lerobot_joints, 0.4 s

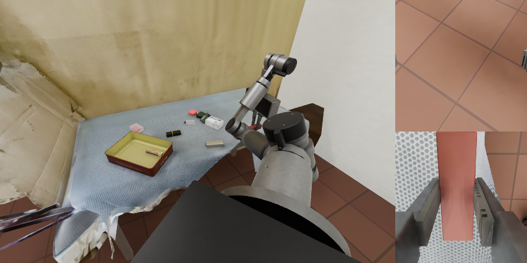R joints 151 -43 -31 -92 -58 137 7, 227 -778 77, 1 -7 -100, -84 55 -4, 21. L joints -79 -88 103 -100 17 44 -21, 589 396 -228, 73 2 -69, 2 -100 -1, 92. Torso joints 400. Base. Head -59 35. Camera 109 -47 536, 42 -70 -58, -86 -52 0
{"right_j1.pos": 150.9, "right_j2.pos": -43.4, "right_j3.pos": -30.9, "right_j4.pos": -91.8, "right_j5.pos": -58.1, "right_j6.pos": 136.6, "right_j7.pos": 6.8, "right_grip.pos": 23, "left_j1.pos": -79.1, "left_j2.pos": -88.4, "left_j3.pos": 103.5, "left_j4.pos": -99.6, "left_j5.pos": 16.8, "left_j6.pos": 44.0, "left_j7.pos": -21.2, "left_grip.pos": 100, "t1.pos": 400.1, "forward.pos": 0.0, "left.pos": 0.0, "turn_left.pos": 0.0, "pan.pos": -59.3, "tilt.pos": 35.4}

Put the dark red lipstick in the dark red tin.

{"right_j1.pos": 151.2, "right_j2.pos": -44.4, "right_j3.pos": -32.6, "right_j4.pos": -91.7, "right_j5.pos": -56.1, "right_j6.pos": 136.5, "right_j7.pos": 7.8, "right_grip.pos": 0, "left_j1.pos": -79.1, "left_j2.pos": -88.4, "left_j3.pos": 103.5, "left_j4.pos": -99.6, "left_j5.pos": 16.8, "left_j6.pos": 44.0, "left_j7.pos": -21.2, "left_grip.pos": 100, "t1.pos": 400.1, "forward.pos": 0.0, "left.pos": 0.0, "turn_left.pos": -0.1, "pan.pos": -59.2, "tilt.pos": 35.4}
